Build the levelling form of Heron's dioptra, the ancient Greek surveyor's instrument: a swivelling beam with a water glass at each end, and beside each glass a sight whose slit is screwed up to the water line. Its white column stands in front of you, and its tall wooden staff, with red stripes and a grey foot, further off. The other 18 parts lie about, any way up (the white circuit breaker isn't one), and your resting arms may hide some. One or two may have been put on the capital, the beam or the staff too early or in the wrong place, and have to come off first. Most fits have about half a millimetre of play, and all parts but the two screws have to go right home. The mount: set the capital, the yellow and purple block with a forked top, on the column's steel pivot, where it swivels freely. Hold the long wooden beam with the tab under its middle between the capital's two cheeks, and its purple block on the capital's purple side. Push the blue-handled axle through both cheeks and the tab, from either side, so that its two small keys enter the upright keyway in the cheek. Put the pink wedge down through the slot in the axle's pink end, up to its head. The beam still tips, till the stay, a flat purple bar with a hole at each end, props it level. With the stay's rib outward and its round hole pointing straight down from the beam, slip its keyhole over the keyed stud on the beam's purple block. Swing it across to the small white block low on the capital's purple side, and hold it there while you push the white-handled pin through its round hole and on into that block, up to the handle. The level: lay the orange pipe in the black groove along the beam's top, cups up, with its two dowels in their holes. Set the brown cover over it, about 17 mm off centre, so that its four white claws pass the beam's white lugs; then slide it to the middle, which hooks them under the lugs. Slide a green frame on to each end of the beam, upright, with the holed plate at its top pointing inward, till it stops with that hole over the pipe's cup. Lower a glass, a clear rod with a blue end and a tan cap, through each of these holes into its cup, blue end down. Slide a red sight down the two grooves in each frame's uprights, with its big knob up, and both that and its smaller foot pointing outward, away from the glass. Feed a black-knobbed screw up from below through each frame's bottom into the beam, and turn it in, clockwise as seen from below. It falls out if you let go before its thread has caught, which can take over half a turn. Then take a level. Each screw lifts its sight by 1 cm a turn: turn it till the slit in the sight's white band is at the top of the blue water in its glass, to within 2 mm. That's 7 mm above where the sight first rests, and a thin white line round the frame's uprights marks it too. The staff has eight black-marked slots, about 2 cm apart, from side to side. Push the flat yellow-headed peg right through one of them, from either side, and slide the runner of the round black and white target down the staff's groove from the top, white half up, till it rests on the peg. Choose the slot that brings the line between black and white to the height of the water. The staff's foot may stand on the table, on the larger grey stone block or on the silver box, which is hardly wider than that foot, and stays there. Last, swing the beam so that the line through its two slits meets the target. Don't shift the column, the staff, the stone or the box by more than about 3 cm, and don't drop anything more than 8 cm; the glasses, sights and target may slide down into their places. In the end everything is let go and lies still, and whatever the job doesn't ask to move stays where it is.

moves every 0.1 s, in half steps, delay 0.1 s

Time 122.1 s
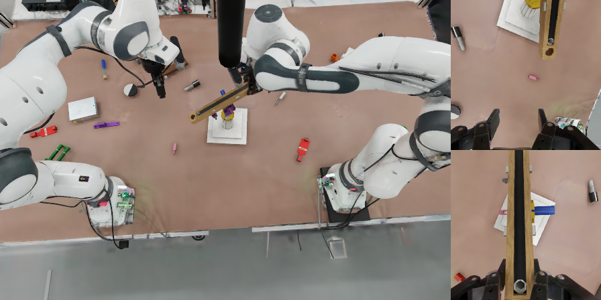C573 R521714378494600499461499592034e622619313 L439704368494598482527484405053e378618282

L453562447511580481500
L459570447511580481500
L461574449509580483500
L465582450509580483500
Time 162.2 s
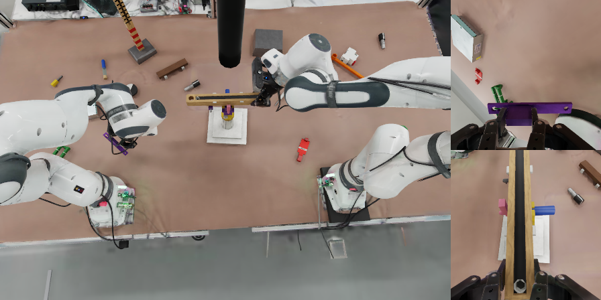C573 R526723371459591499496499600034e642618307 L381753337426567495557559443034e375618284

L664452450522546531490
L671464455522544529490
L676476467524546528490
L678486475526546526490
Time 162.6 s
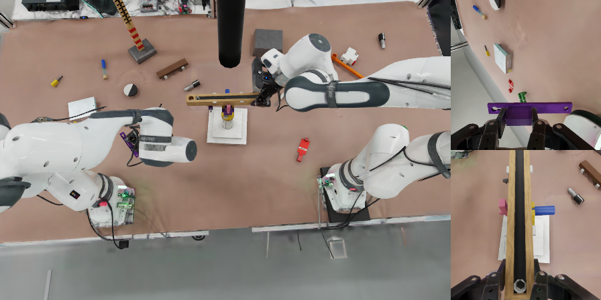C573 R526723371459591499496499600034e642618307 L403741332420552529530578445034e381619284

L682496482527544524490
L681504486529544520490
L681510494529542516490
L679514497531542512490
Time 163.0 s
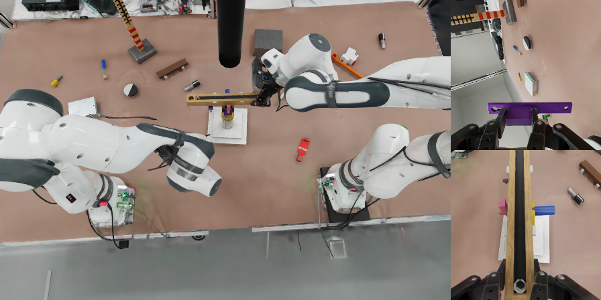C573 R526723371459591499496499600034e642618307 L429734333428534560509591459034e398624296

L672518509532542508490
L667520519532542506490
L658528532530538502490
L652532544528536500490
